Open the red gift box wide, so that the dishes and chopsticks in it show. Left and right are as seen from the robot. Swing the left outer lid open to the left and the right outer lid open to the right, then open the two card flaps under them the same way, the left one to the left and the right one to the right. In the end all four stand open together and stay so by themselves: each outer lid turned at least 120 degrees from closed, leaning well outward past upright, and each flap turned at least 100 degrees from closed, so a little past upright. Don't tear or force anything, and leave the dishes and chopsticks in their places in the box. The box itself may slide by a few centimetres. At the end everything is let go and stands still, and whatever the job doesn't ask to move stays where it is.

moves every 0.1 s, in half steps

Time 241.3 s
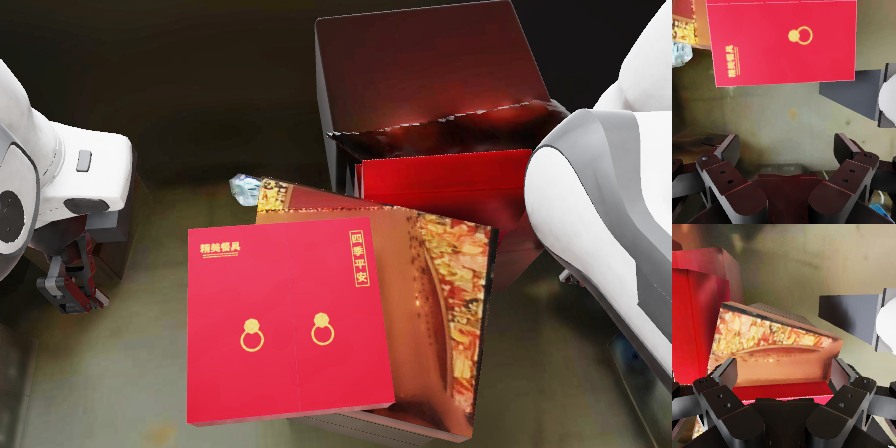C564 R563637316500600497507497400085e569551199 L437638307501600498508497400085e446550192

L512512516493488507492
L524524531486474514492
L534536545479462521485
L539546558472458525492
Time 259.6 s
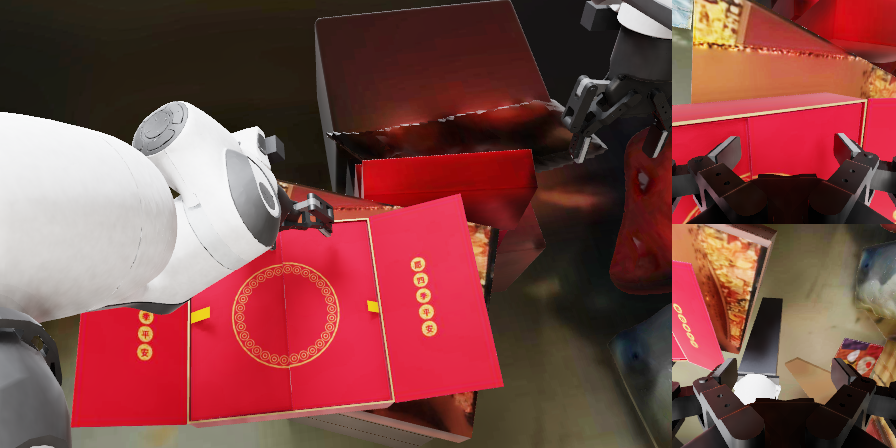C564 R584638343502592460599503512085e570545255 L488686338536593506592463510085e450548254

R493502505
R494502503
R496502503
R497500504
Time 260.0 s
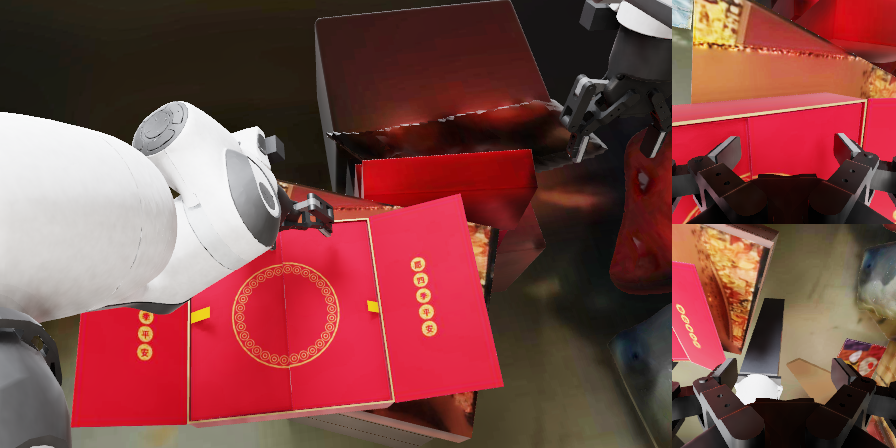C564 R583638343501592460599504511085e570545255 L488686338536593506592463510085e450548254

R497500504
hold
hold
hold
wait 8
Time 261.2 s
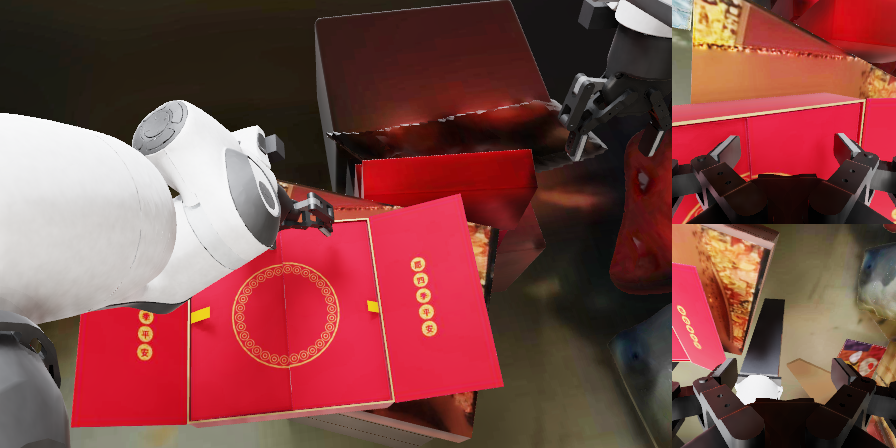C564 R583638344500592460599504511085e570545255 L488686338537593507592463509085e450548254

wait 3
L506502501
L514504504
L518506502
L522506499
L525504491501500496500
L528500484501498492500
L528492473502500488500
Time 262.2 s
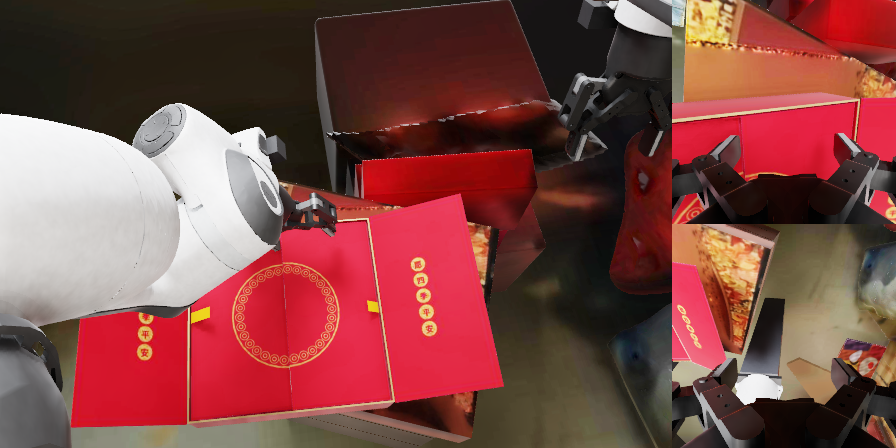C564 R583638344500591459599504511085e570545255 L489686338539592507591460510085e450547253

L525484463502502486500
L524468455502504482500
L529452447501504478500
L537438447500504482500
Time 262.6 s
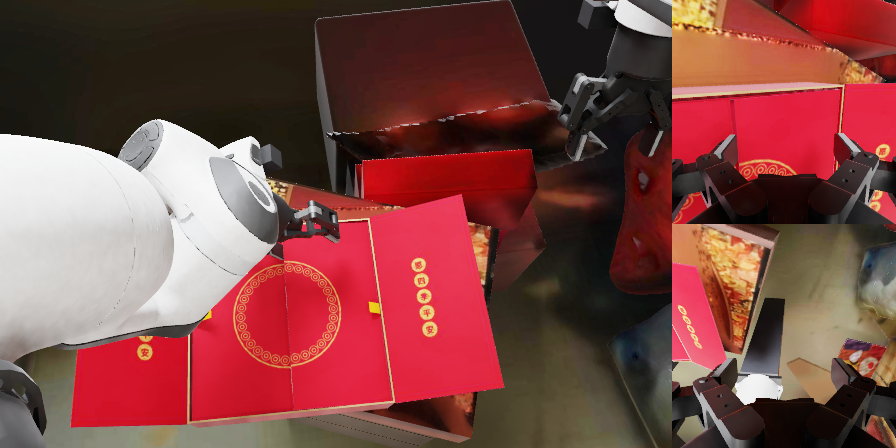C564 R583638344500591459599504511085e570545255 L492682333548588508587452509085e450546248

L545428450501502490500
L556420457502502500500
L564416460501498508500
L581416468498498518500
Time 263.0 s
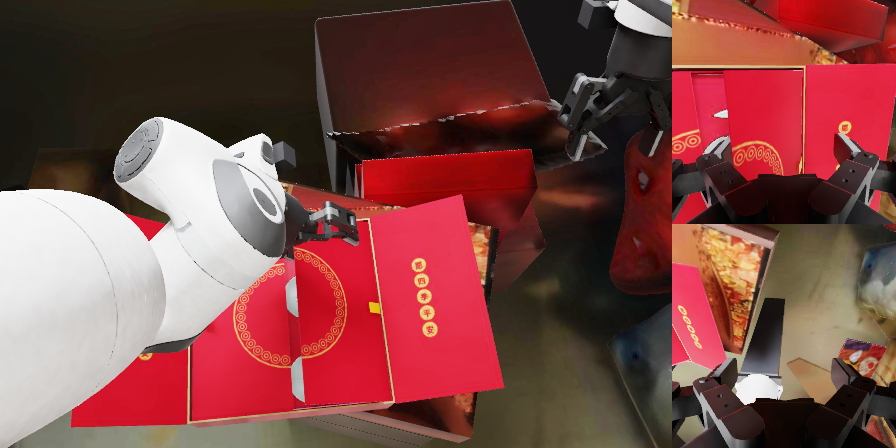C564 R583638344500591459599504511085e570545255 L498673328550586508586449508085e450544238

L592418474497498526500
L597434487496496530500
L599450501496496530500
L591464512497496526500
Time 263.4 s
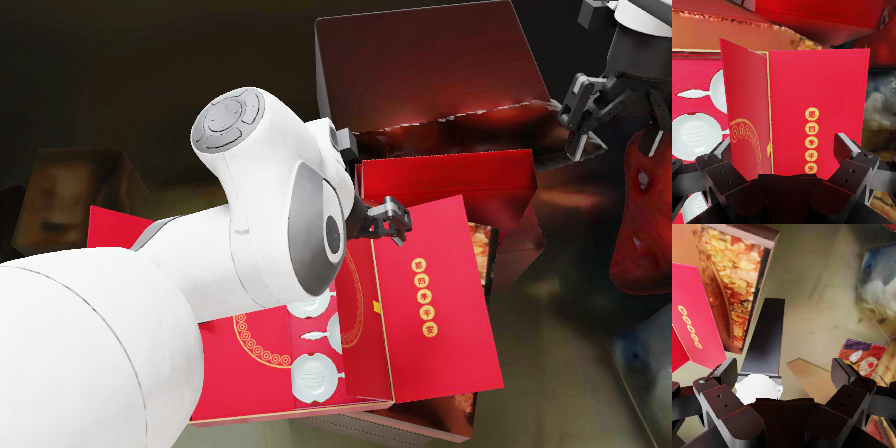C564 R583638344500591459599504511085e570545255 L513662324537593507593463508085e453543228

L592482518497496524500
L596498525495496522500
L597510529495496520500
L602526534494496517500
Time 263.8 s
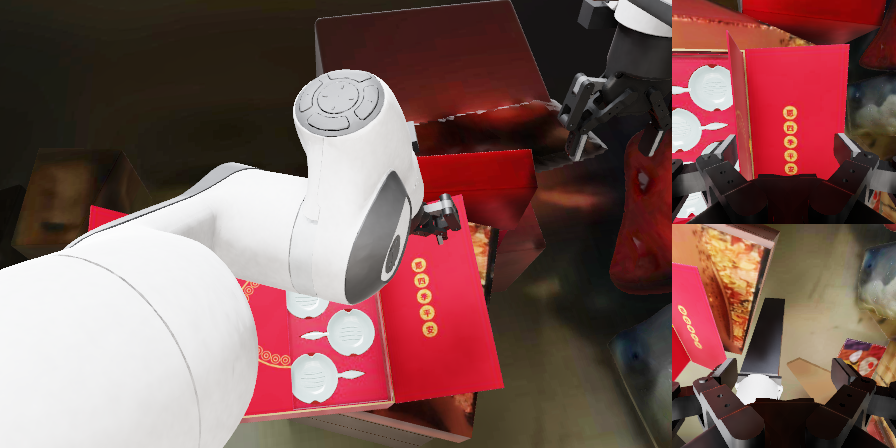C564 R583638344500591459599504511085e570545255 L525660324524597508596475509085e455544232

L606538536492496515500
L598540535492496511500
L591542532493498509500
L581542529495498507500
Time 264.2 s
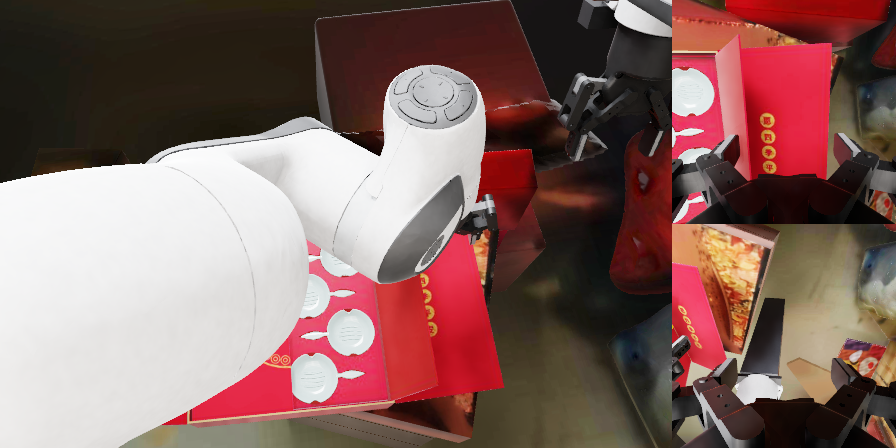C564 R583638344500591459599504511085e570545255 L535665327516598506598483509085e457546245

L557486524494496515500
L536432521495496524500
L496410528496496528500
L465408534502494529500
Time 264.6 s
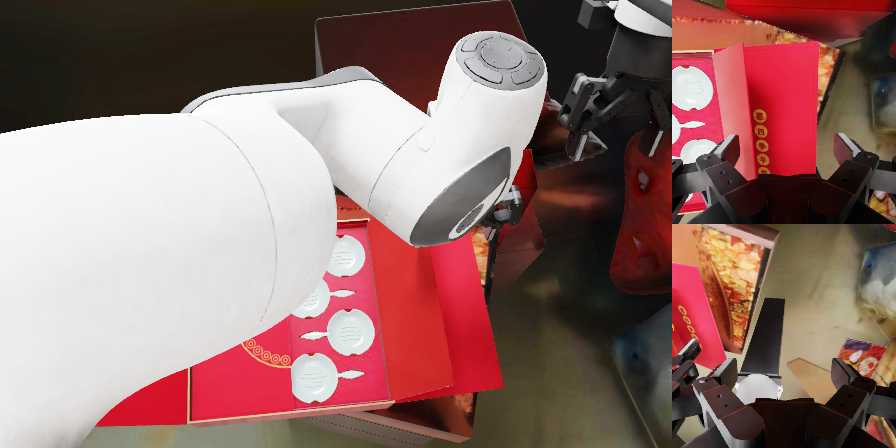C564 R583638344500591459599504511085e570545255 L538659327506600500599494509085e458547250

L452432530505494525500
L432456525505494523500
L422472522505494523500
L414478523505496523500
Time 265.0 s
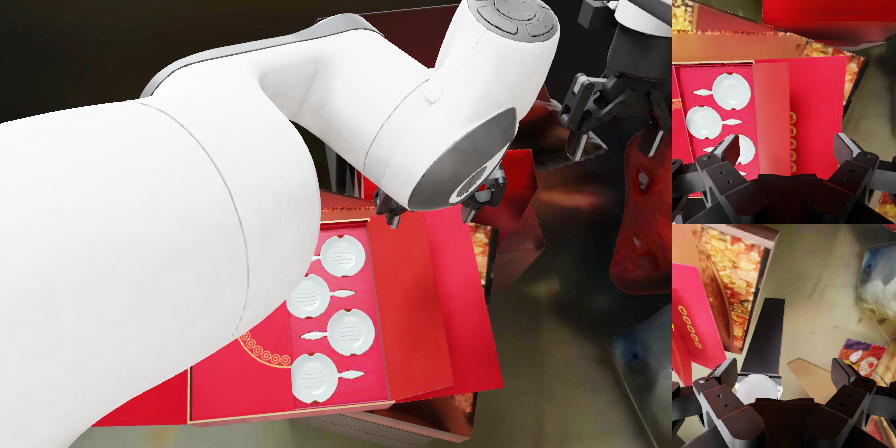C564 R583638344500591459599504511085e570545255 L528652329495600499599505511085e457546246

L408492526505498525500
L404506525504498527500
L406516524504500527500
L406526522502500527500
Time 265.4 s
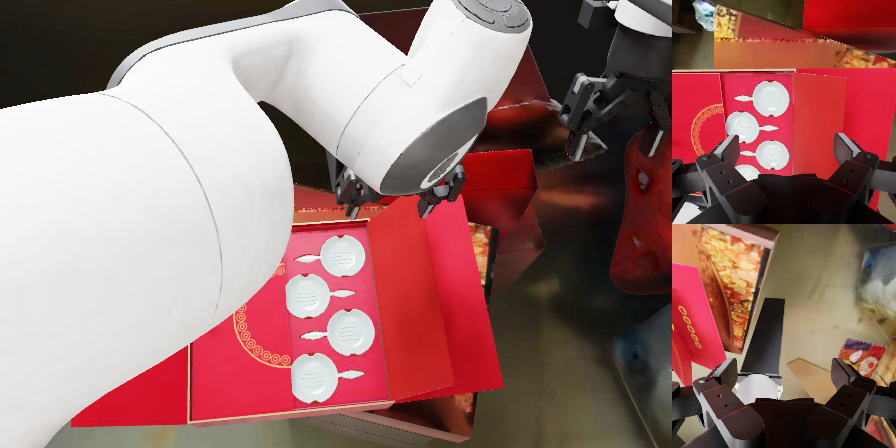C564 R583638344500591459599504511085e570545255 L515653332483599498598517512085e456546246

L406530522502500527500
L410532522502500527500
L412538525502500527500
L414544525502500527500
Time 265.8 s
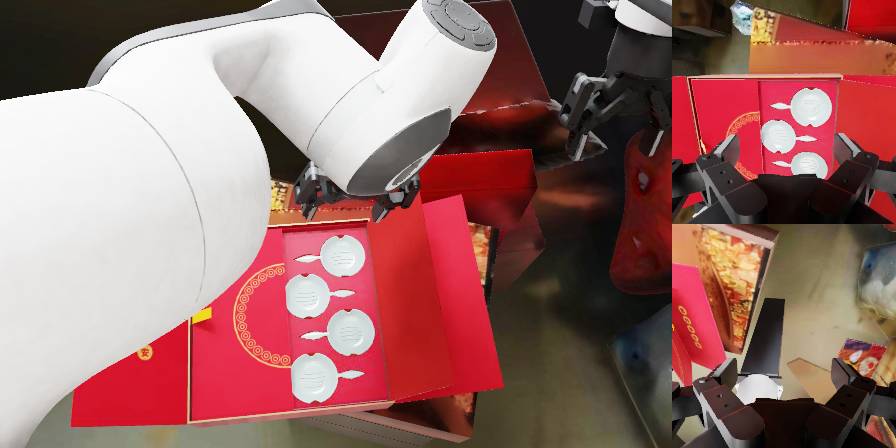C564 R583638344500591460599504511085e570545255 L500658333471596497595529511085e455546247

L420546526503500525500
L424556524503498521500
L428562523506498519500
L431566521506498517500
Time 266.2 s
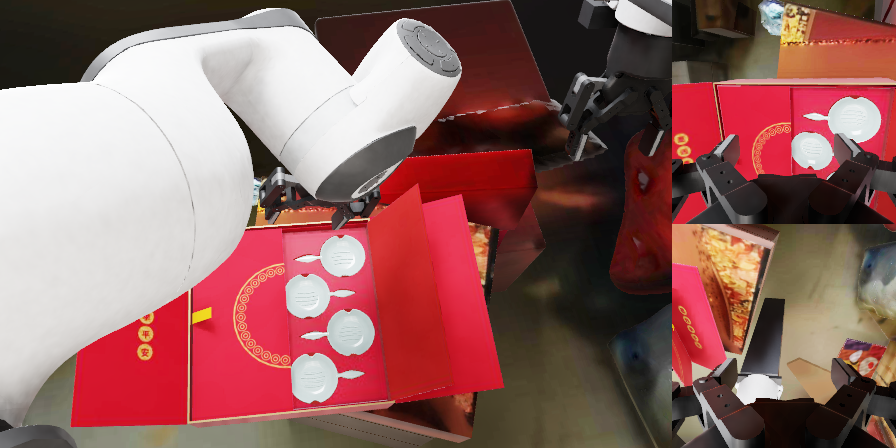C564 R583638344500591460599504511085e570545255 L487664334461592495591540510085e454547249

L433568521506498515500
L438570524506498513500
L444566525509498511500
L460554525509498509500
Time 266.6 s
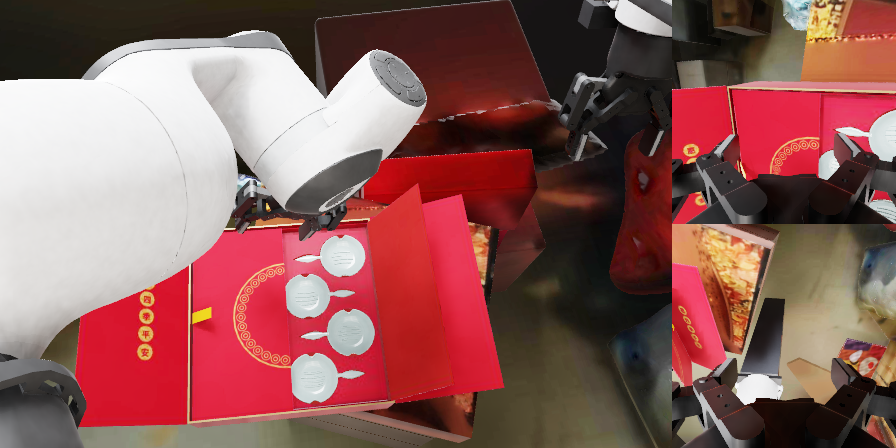C564 R583638344500591460599504511085e570545255 L476673333454589493588546510085e453548253

L476552525509498505500
L491550525510500501500
L499548524510500501500
L501546522510500499500
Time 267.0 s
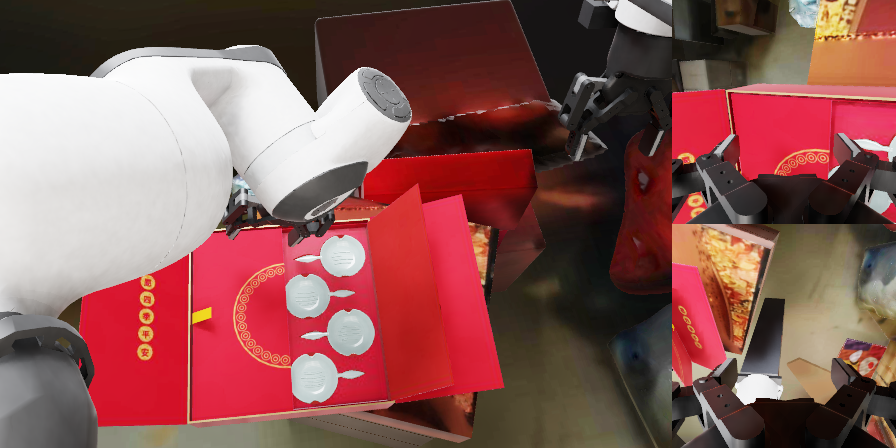C564 R583638344500591460599504511085e570545255 L472678334452588493587548510085e453549257

L503536523510500499500
L505534523510500499500
L505530525510500499500
L505532525510500499500
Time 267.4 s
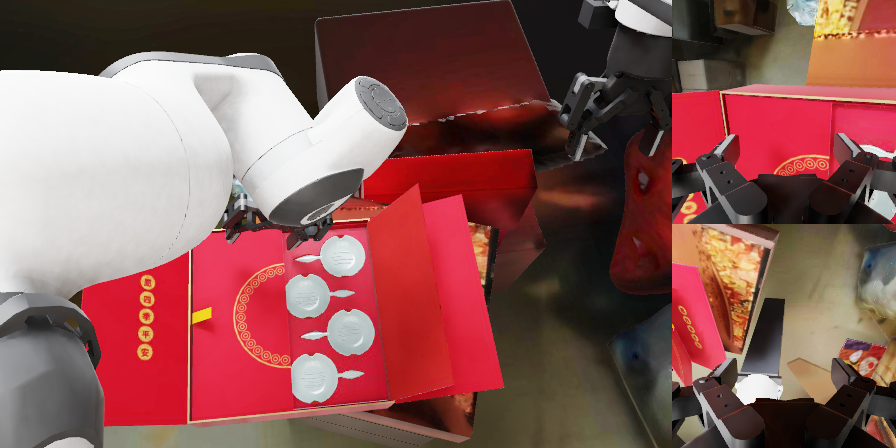C564 R583638344500591460599504511085e570545255 L472681334452588493587548510085e452550258

L505530523508500499500
L505532523508500499500
L507532523510500499500
L507528523510500499500
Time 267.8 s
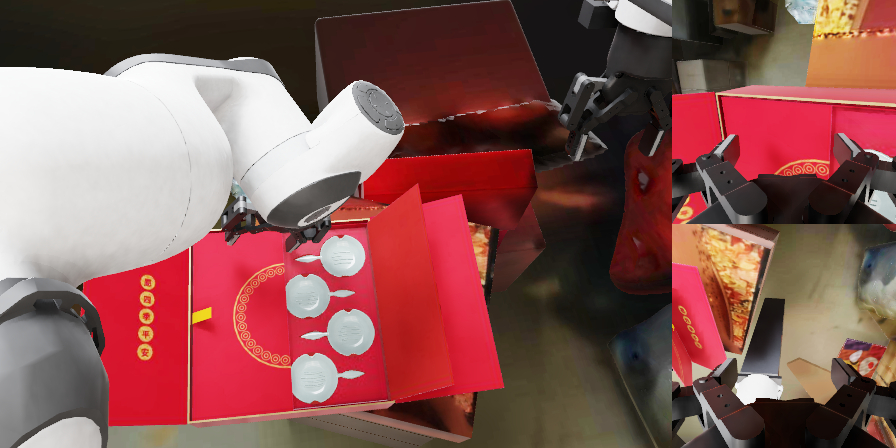C564 R583638344500591460599504511085e570545255 L471683334452588493587548510085e452550260

L509524521510500499500
L509520521510500499500
L509518523510500499500
L509516523510500499500
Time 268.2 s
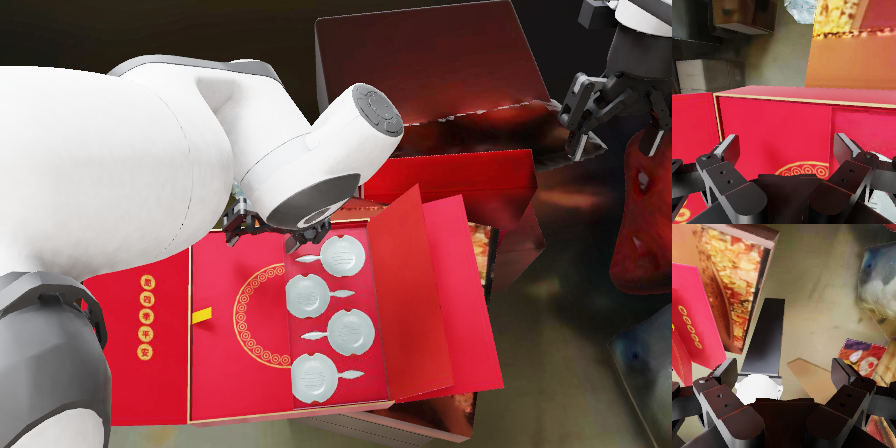C564 R583638344500591460599504511085e570545255 L471684334452588494587548510085e452551261

L509516521510500499500
L508516517506500499500
L507512511
L505506509
